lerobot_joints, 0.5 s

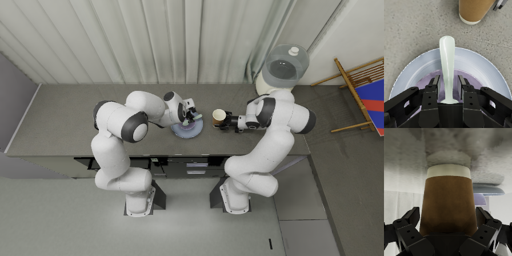R joints -33 21 16 -143 83 113 -27, 451 -214 62, 30 90 -31, -95 31 0, 85. L joints -5 15 -31 -136 -38 165 34, 460 -37 70, 10 -41 -91, -97 -24 0, 28. Camera -186 1 1137, 47 -3 -88, -3 -100 2
{"right_j1.pos": -33.5, "right_j2.pos": 20.6, "right_j3.pos": 16.0, "right_j4.pos": -143.3, "right_j5.pos": 82.6, "right_j6.pos": 112.6, "right_j7.pos": -27.0, "right_grip.pos": 100, "left_j1.pos": -4.6, "left_j2.pos": 15.1, "left_j3.pos": -30.7, "left_j4.pos": -136.1, "left_j5.pos": -38.3, "left_j6.pos": 164.8, "left_j7.pos": 33.8, "left_grip.pos": 33}

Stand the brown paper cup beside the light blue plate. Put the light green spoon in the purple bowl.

{"right_j1.pos": -36.5, "right_j2.pos": 19.4, "right_j3.pos": 12.9, "right_j4.pos": -143.8, "right_j5.pos": 77.3, "right_j6.pos": 109.6, "right_j7.pos": -26.5, "right_grip.pos": 100, "left_j1.pos": -2.6, "left_j2.pos": 7.6, "left_j3.pos": -30.8, "left_j4.pos": -138.2, "left_j5.pos": -39.7, "left_j6.pos": 159.0, "left_j7.pos": 34.2, "left_grip.pos": 33}
